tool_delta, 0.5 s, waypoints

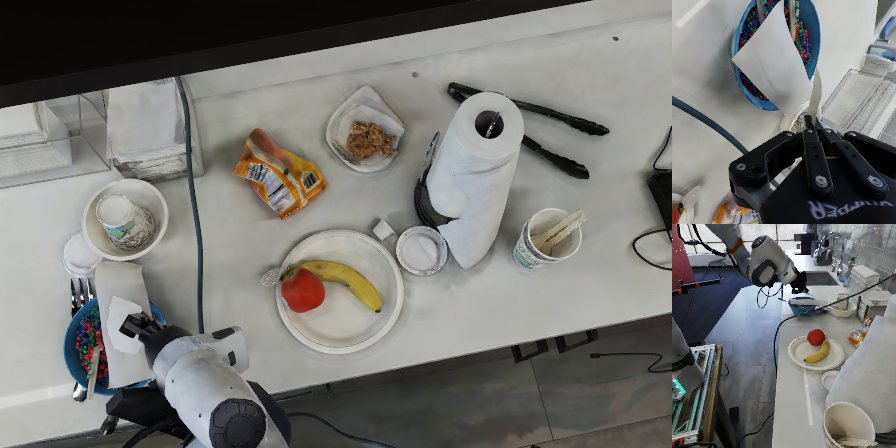R -304 1039 167, -55 70 46, -66 -70 27, 4. Camera 1199, 0 95 30, 100 0 0

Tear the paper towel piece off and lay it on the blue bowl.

R502490512493497515497
